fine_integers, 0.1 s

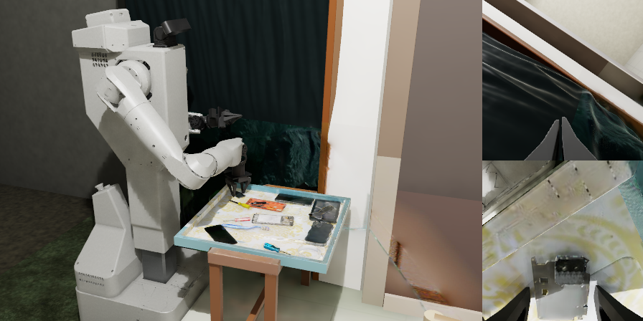R 331 172 12, 0 -1 -100, 56 83 -1, 55. L 303 261 344, 97 0 26, 22 -52 -83, 3. Camera 1020 -1649 877, -33 88 -34, 94 35 0
33124,17156,1234,9173,30009,-207,5452,30273,26131,34353,-13465,7644,-17560,273

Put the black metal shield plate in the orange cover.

33193,17245,1235,9172,30004,-187,4640,30287,26124,34332,-13472,7645,-17564,267
